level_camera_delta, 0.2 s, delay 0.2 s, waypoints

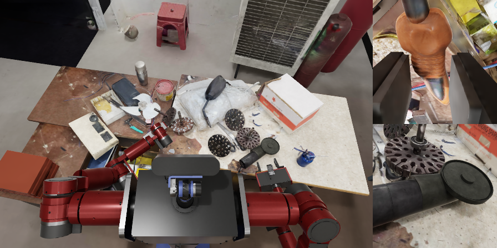R 437 1097 426, 0 38 92, 95 -29 12, 78. L -180 1211 641, -15 94 30, -75 8 -65, 22. Camera 1255, 1 85 52, 100 -1 0

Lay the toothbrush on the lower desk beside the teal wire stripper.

L405519545509466505496
